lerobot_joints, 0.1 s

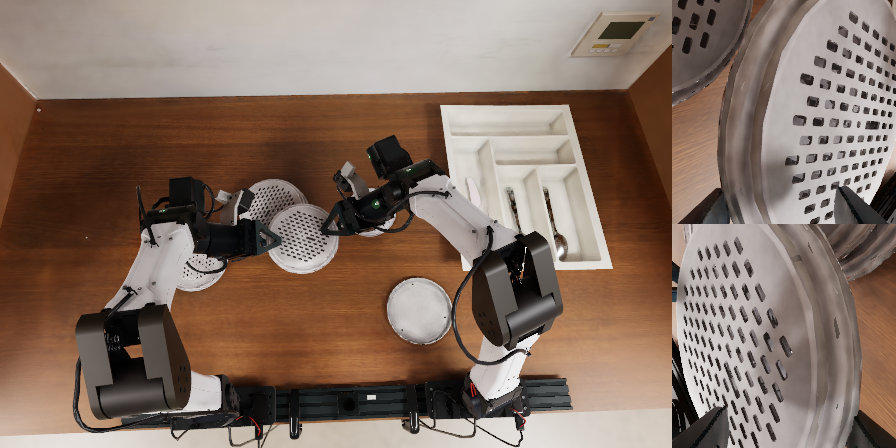R joints 23 113 83 -46 -47 2, 330 26 133, -14 73 -66, 37 -58 -72, 47. L joints 5 93 59 -49 47 5, 304 155 130, 13 -73 -67, -8 -68 73, 42. Camera 35 45 931, 36 -3 -93, -3 -100 2
{"right_j1.pos": 23.2, "right_j2.pos": 113.0, "right_j3.pos": 82.7, "right_j4.pos": -46.2, "right_j5.pos": -46.7, "right_j6.pos": 2.4, "right_grip.pos": 50, "left_j1.pos": 4.8, "left_j2.pos": 93.0, "left_j3.pos": 58.6, "left_j4.pos": -48.9, "left_j5.pos": 47.3, "left_j6.pos": 4.9, "left_grip.pos": 45}

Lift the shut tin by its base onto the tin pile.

{"right_j1.pos": 25.6, "right_j2.pos": 119.7, "right_j3.pos": 96.1, "right_j4.pos": -49.6, "right_j5.pos": -50.2, "right_j6.pos": 5.2, "right_grip.pos": 49, "left_j1.pos": 8.5, "left_j2.pos": 100.9, "left_j3.pos": 70.1, "left_j4.pos": -55.9, "left_j5.pos": 51.2, "left_j6.pos": 13.2, "left_grip.pos": 45}
